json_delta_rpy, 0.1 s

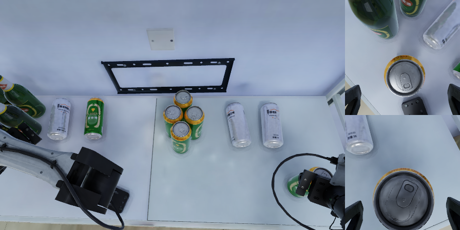R 246 -306 153, 55 0 -83, 1 -100 0, 98. L 12 514 205, 13 38 -91, 94 -33 0, 98. Camera -1 3 787, 42 21 -88, 37 -93 -5

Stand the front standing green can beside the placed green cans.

{"right": {"position": {"x": 0.1, "y": -0.1, "z": -7.2}, "rotation": {"roll": -0.1, "pitch": 0.5, "yaw": 0.0}}}
